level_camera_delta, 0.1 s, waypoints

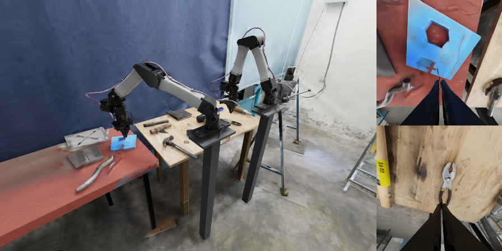R 318 547 1157, 2 100 -2, 55 0 83, 2. L -365 546 833, -2 100 0, 80 1 60, 4. Camera 646, 0 50 87, 100 0 0

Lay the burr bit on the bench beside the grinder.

R539499543501507501498 L505517510498505497496
